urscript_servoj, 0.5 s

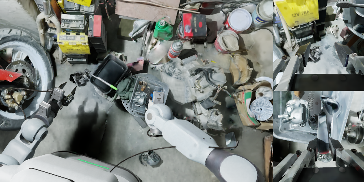R joints -124 -42 63 122 148 -23 42, 353 -206 325, 10 2 -99, 21 -98 0, 24. L joints 102 -69 -28 -128 -20 33 -7, 367 209 278, 79 -12 -61, -14 -99 1, 51. Camera 256 -147 1624, 13 3 -99, 29 -96 0
servoj([-2.1609, -0.7323, 1.1054, 2.1350, 2.5872, -0.3931, 0.7287]) # right
rq_move(195) # right
servoj([1.7848, -1.2036, -0.4952, -2.2368, -0.3422, 0.5732, -0.1217]) # left
rq_move(126) # left

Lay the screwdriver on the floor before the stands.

servoj([-2.1194, -0.6928, 1.0859, 2.1916, 2.5876, -0.3942, 0.7544]) # right
rq_move(255) # right
rq_move(130) # left
